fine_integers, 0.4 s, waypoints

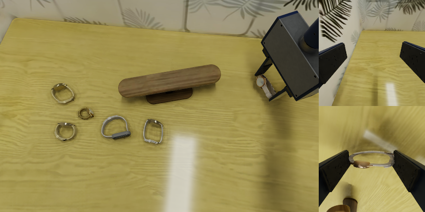R 570 -319 49, 7 3 -100, -90 -43 -8, 68. L 389 401 142, 93 1 -36, 2 -100 1, 86. Camera 271 -94 561, 39 8 -92, 10 -99 -5
56998,-31883,4907,-26006,16489,-693,6764,38895,40062,14197,25900,376,17760,8600

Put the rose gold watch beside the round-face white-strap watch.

51026,-23357,5049,-26830,14986,-440,5653,38706,39958,14030,25899,362,17764,8600
